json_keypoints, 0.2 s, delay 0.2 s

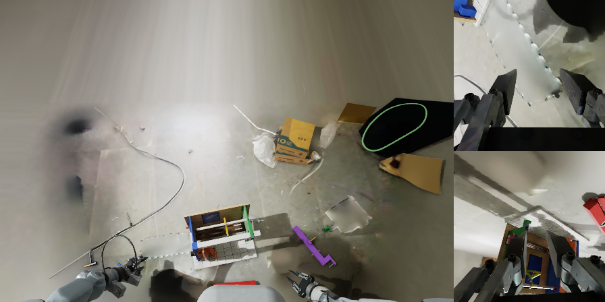R 255 -225 135, 54 52 -66, -80 56 -21, 24. L 306 410 90, 43 -40 -81, -72 39 -58, 49. Camera 41 14 1564, 50 2 -87, 1 -100 -2
{"right": {"points": [189.9, -287.9, 214.5, 272.4, -237.6, 139.9, 237.2, -213.0, 130.6]}, "left": {"points": [254.0, 457.9, 186.8, 280.9, 423.0, 69.9, 330.6, 396.0, 110.0]}}

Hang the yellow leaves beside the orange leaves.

{"right": {"points": [178.8, -330.5, 210.8, 271.0, -293.2, 135.1, 214.4, -255.3, 117.4]}, "left": {"points": [271.1, 478.0, 192.8, 283.9, 452.2, 71.1, 338.2, 421.3, 103.7]}}
